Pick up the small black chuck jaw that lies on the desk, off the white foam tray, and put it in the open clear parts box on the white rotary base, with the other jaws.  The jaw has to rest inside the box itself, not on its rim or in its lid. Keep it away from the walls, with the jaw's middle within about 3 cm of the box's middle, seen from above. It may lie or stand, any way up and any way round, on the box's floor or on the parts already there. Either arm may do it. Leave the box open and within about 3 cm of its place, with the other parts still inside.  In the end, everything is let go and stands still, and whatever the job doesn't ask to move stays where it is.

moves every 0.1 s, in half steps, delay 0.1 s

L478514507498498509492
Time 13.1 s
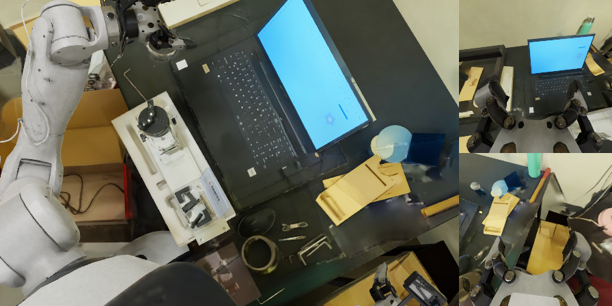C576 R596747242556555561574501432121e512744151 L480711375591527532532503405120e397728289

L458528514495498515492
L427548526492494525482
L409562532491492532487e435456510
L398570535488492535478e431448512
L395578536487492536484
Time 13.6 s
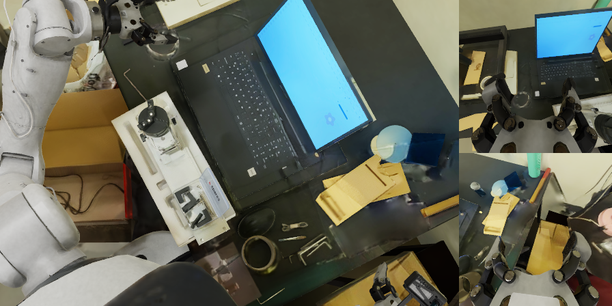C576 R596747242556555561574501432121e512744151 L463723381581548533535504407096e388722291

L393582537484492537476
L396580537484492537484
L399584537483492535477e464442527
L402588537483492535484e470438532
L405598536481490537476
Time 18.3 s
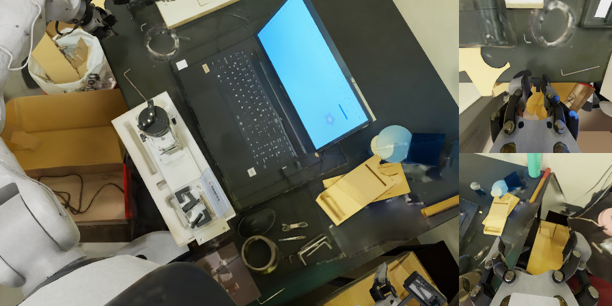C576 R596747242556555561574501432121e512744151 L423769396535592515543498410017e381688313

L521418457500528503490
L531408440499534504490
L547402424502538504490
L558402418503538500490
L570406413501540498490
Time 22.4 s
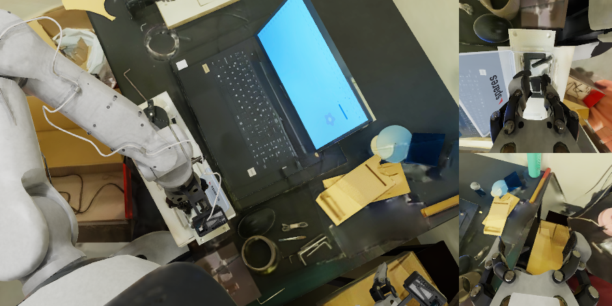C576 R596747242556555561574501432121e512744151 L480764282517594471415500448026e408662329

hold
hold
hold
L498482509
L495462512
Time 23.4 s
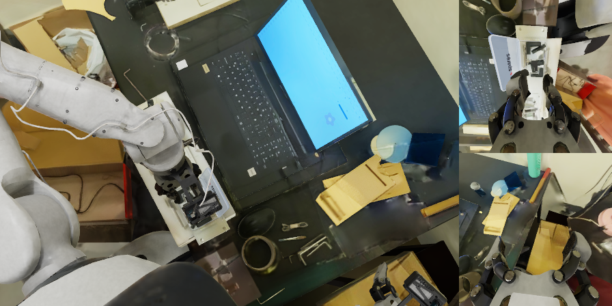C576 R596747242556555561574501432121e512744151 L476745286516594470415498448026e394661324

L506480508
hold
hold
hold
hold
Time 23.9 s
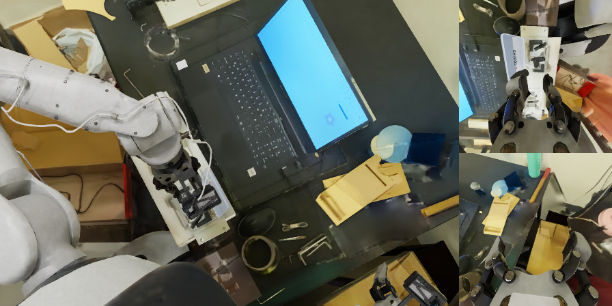C576 R596747242556555561574501432121e512744151 L477740288518594471415500448026e391661322

hold
hold
hold
hold
hold
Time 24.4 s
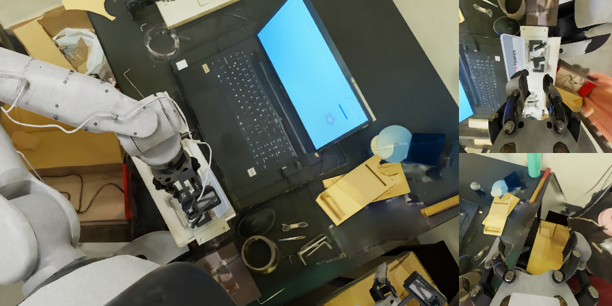C576 R596747242556555561574501432121e512744151 L477740288518594471415500448026e391661322

hold
hold
hold
hold
hold
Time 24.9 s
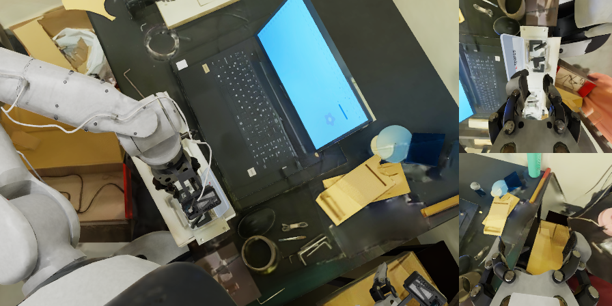C576 R596747242556555561574501432121e512744151 L477740288518594471415500448026e391661322

done
